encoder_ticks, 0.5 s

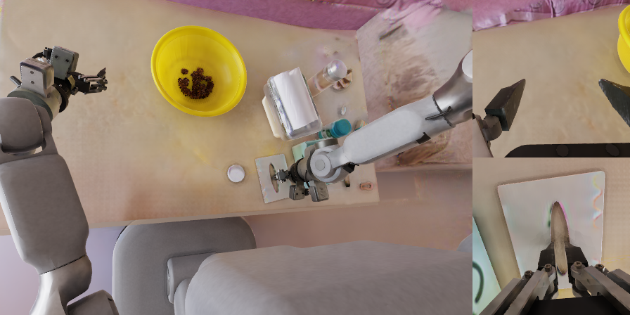R joints -150 -65 41 109 -32 -10 -19, 236 -250 14, 0 -1 -100, -15 99 -1, 14. L joints 65 -78 -48 -93 11 28 43, 532 321 133, 77 -25 -59, -31 -95 1, 88. Camera 151 200 850, 17 -34 -92, -7 -94 33
342,1310,2512,3288,1679,1930,1831,14,2783,1157,1501,993,2173,2366,2532,88

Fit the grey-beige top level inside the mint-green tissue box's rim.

332,1307,2516,3281,1680,1928,1830,14,2783,1157,1501,993,2173,2366,2532,88
